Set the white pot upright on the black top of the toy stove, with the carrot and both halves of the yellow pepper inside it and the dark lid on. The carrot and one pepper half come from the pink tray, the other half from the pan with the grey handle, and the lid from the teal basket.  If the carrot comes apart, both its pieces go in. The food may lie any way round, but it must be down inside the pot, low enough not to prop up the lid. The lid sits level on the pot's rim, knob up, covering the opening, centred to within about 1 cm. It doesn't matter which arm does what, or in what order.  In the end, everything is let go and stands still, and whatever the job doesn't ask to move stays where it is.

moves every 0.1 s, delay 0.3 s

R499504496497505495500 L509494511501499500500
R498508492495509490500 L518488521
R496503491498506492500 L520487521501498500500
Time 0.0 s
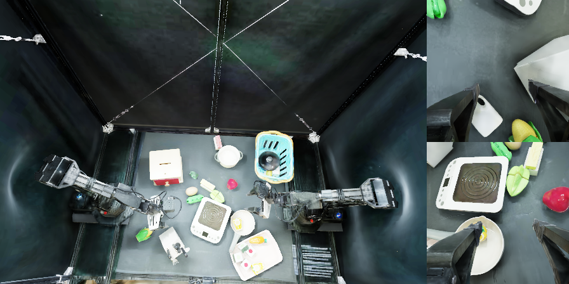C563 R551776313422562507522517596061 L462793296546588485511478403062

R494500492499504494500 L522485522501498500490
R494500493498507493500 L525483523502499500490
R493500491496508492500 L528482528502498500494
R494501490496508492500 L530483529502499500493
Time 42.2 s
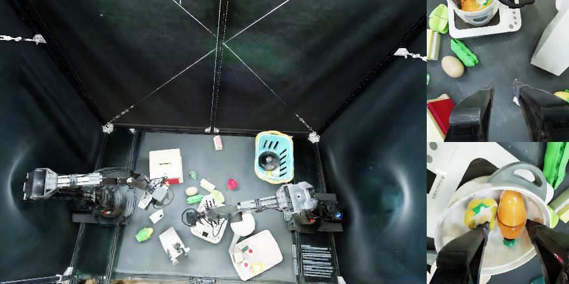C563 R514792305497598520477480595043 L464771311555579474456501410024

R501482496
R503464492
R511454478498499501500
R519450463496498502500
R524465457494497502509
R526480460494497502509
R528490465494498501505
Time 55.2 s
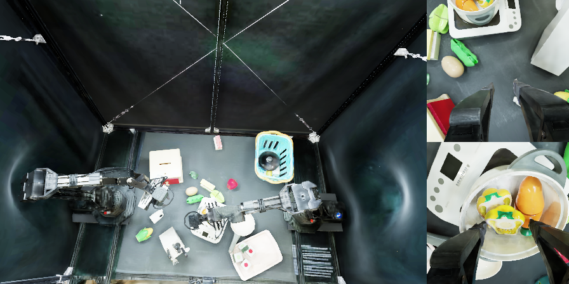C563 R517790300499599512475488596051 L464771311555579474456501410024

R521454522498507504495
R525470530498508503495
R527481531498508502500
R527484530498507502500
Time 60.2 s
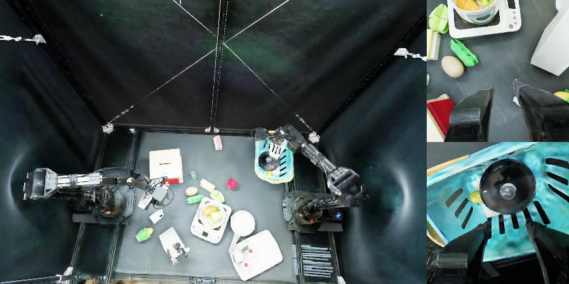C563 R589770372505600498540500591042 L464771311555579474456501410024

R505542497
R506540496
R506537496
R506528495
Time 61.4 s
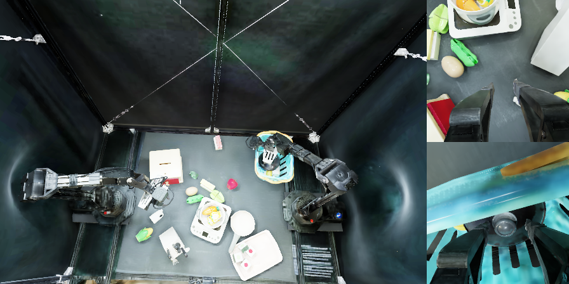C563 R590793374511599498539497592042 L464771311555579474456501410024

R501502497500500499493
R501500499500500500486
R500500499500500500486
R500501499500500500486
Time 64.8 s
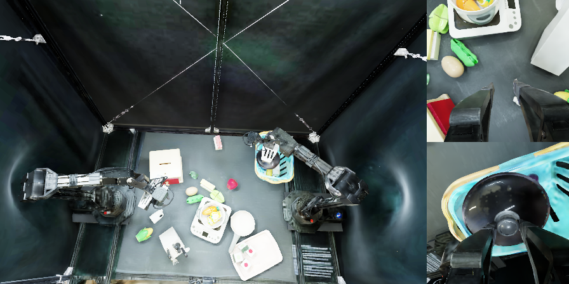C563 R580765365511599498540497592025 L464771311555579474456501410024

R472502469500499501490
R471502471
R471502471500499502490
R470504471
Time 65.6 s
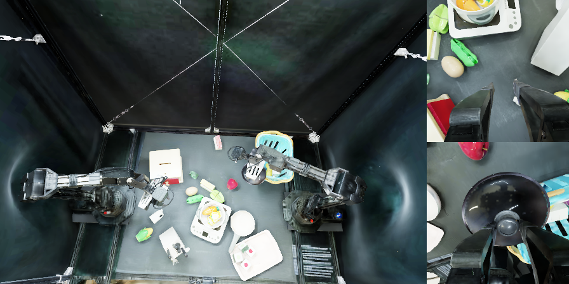C563 R561765345507600499541498591025 L464771311555579474456501410024

R470507471500499501490
R470507470500499501490
R470507472
R470508472501499501490
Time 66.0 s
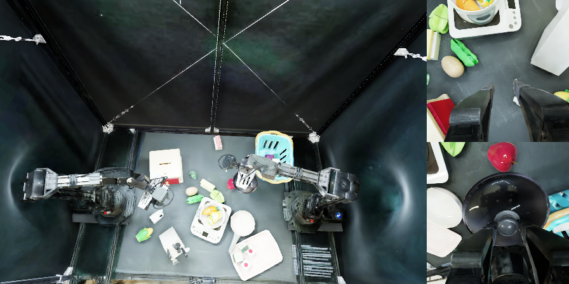C563 R550766335506600499541499591025 L464771311555579474456501410024

R469509472501499502490
R470508472
R471509473
R474508475
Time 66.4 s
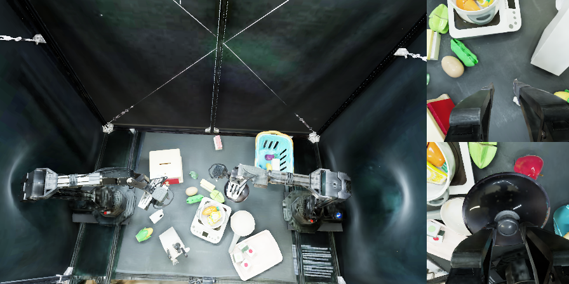C563 R540768325504600499541499591025 L464771311555579474456501410024

R478508479500499501490
R484507484
R486506488
R488506490
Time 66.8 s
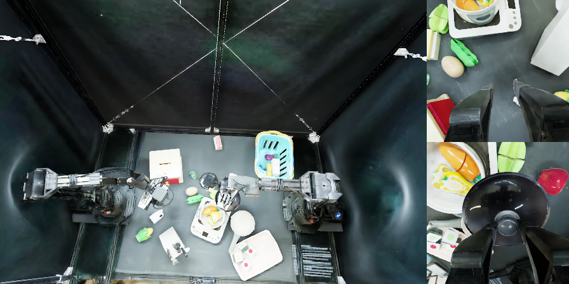C563 R530770315503600500540499592025 L464771311555579474456501410024

R490506491
R491505492
R492505492
R493504493
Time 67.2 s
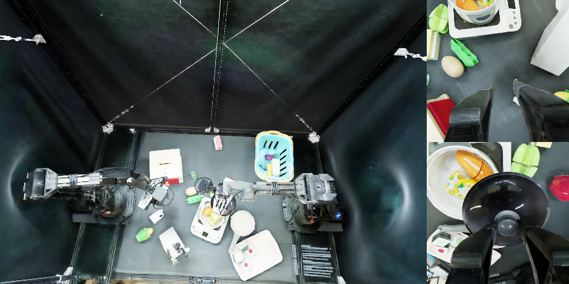C563 R526772311502600500540499592025 L464771311555579474456501410024

R493504494
R493504494
R495503495
R498503497
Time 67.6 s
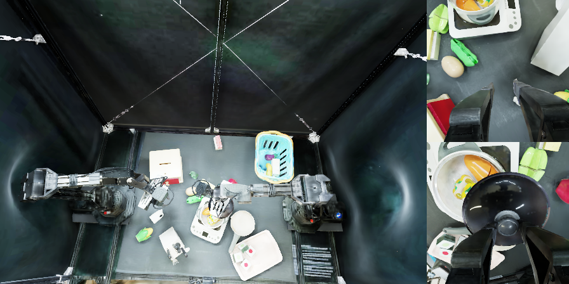C563 R523773309502600500540499592025 L464771311555579474456501410024

R499502498
hold
R499501499
hold
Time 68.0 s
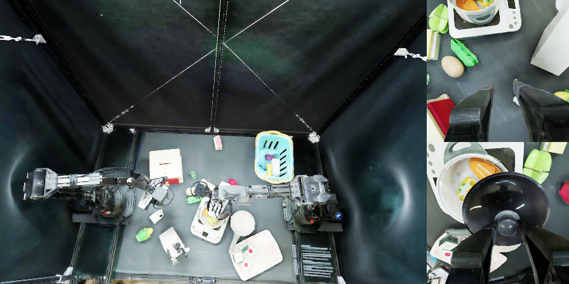C563 R522774308502600500540499592025 L464771311555579474456501410024

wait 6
R492500492
R485501485
R487501486
R489501487
R489501489
R490502490
R492501490
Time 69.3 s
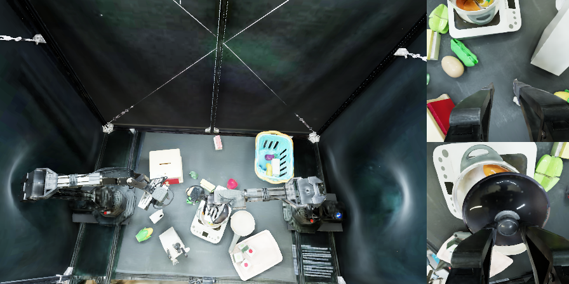C563 R518774304502600500540500592025 L464771311555579474456501410024

R495500495
R499502498
R500505500
R500507500
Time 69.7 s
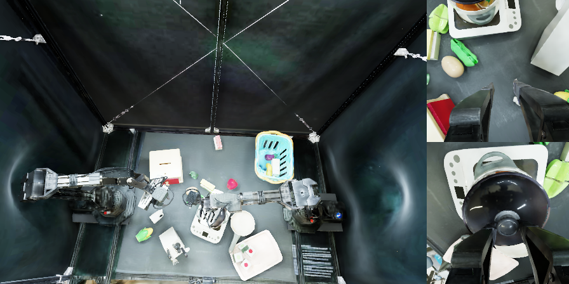C563 R514775300502600500540499592025 L464771311555579474456501410024

R501510500
R503510500
R504508500
R504505500
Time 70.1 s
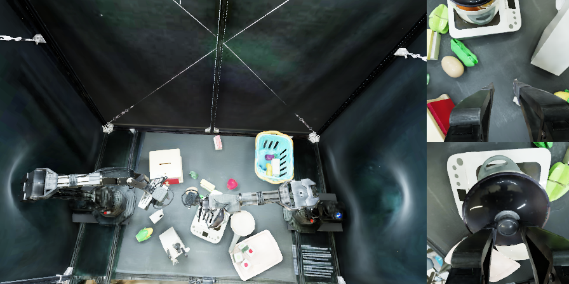C563 R513776300501600500540500592025 L464771311555579474456501410024

R504505500
R504504500
R503503500
R502501501
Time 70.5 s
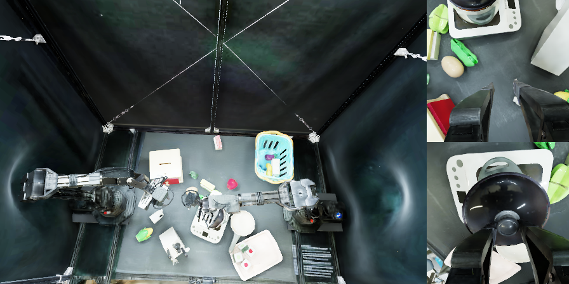C563 R513778300501600500540500592025 L464771311555579474456501410024

hold
R501502501
R501503501
R500504501
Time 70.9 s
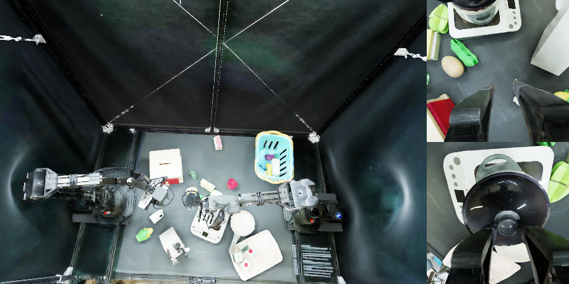C563 R514779300502600500540499592025 L464771311555579474456501410024

R500505502
R500503502500500500516
R500502502500501500516
R500501502500501500511
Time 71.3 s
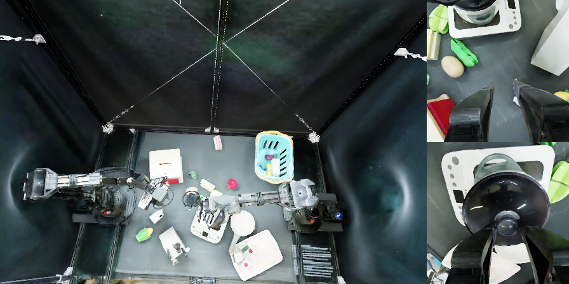C563 R514780300503600500540499592025 L464771311555579474456501410024

hold
hold
hold
hold
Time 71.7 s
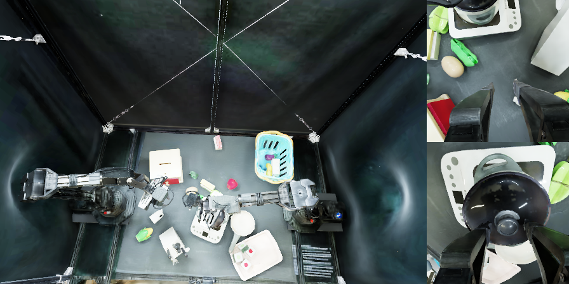C563 R514781300502600500540499592039 L464771311555579474456501410024

R500486501
R501472501
R508465501502499506500
R516464502503498512500
R526468504505497517500
R533474502506497519500
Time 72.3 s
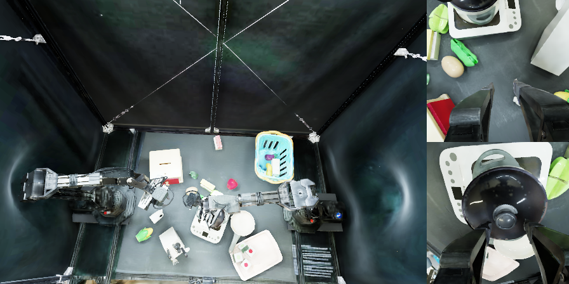C563 R515778300504600500540498592039 L464771311555579474456501410024

R535478501506496520500
R535480501506496519500
R523487501504497513500
R520490501504497511500
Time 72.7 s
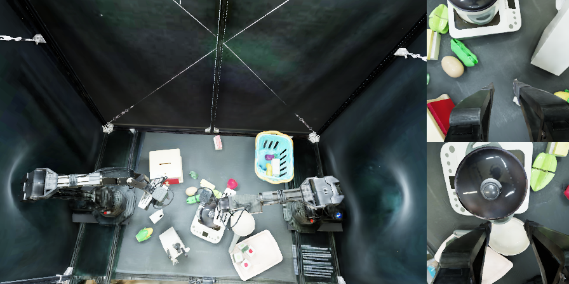C563 R525768302486599506538500592039 L464771311555579474456501410024

R520492502504498511500
R520490501504497512500
R514493500503498508500
R511495500503498506500
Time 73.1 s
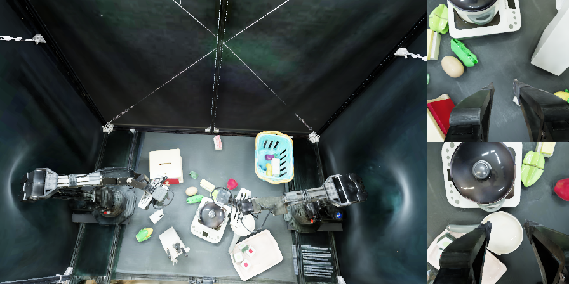C563 R534764302470595511536500593039 L464771311555579474456501410024

R510496500503498505500
R509496499502498505500
R508496499502498505500
R507497499502499505500
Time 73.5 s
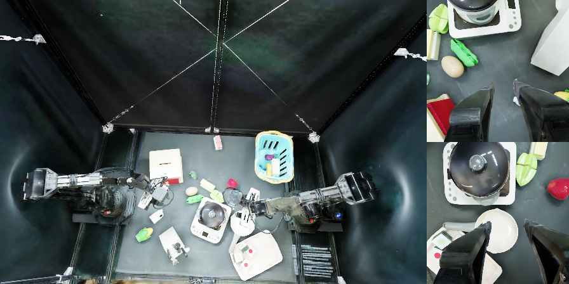C563 R540761303460591514534500594039 L464771311555579474456501410024

R507498500502499504500
R506498499502498504500
R505499500502498503500
R502499499
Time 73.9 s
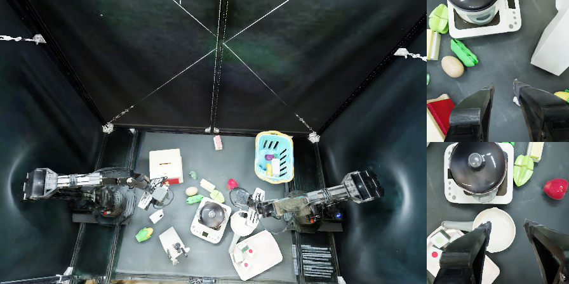C563 R543760303455588516533501594039 L464771311555579474456501410024

hold
R499501498
R498501498
R499501498
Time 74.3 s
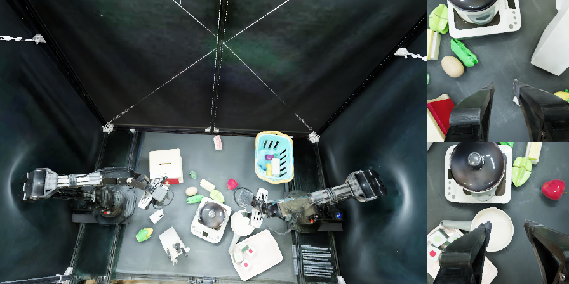C563 R545759303451586516532500595039 L464771311555579474456501410024

R499502499
hold
hold
hold
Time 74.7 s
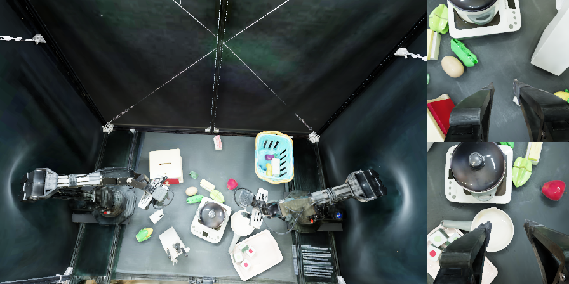C563 R545759303451586516532500595039 L464771311555579474456501410024

hold
hold
hold
hold
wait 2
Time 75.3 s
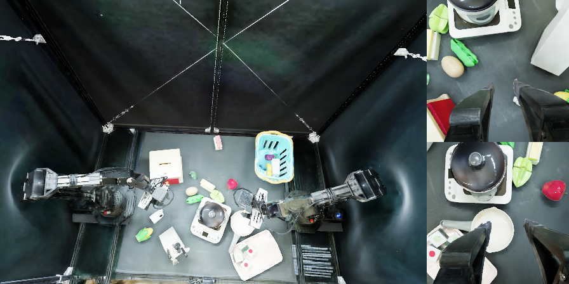C563 R545759303451586516532500595039 L464771311555579474456501410024

hold
hold
hold
hold
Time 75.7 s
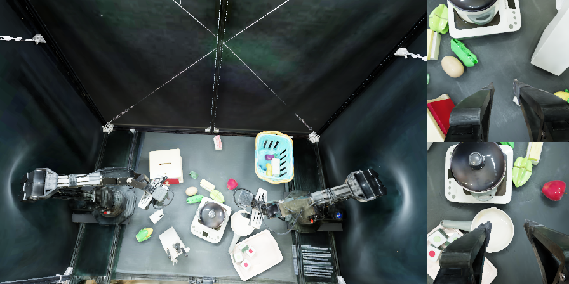C563 R545759303451586516532500595039 L464771311555579474456501410024

hold
hold
hold
hold
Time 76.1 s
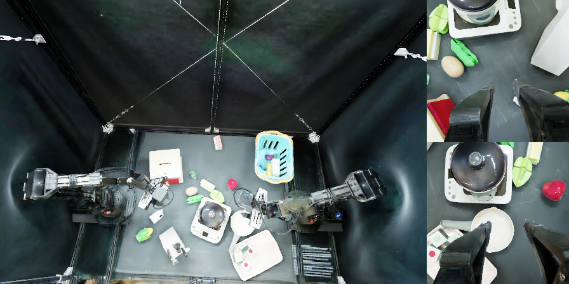C563 R545759303451586516532500595039 L464771311555579474456501410024

done
